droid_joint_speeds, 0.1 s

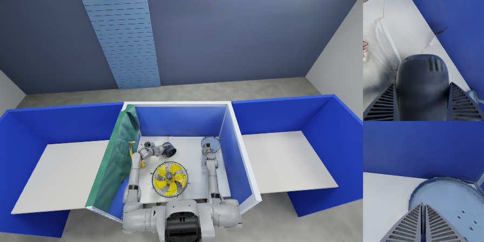R joints -63 4 6 -90 -15 -46 11, 681 -248 43, 77 -1 -64, 3 -100 5, 5. L joints 48 19 7 -72 -104 49 45, 649 126 71, 49 -46 -74, 43 -61 66, 101. Camera -115 -13 1421, 63 -1 -77, -5 -100 -3

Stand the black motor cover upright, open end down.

[0.43, -0.04, 0.19, 0.78, 0.09, 0.27, -0.01, 1.00, 0.00, 0.00, 0.00, 0.00, 0.00, 0.00, 0.00, 0.20]
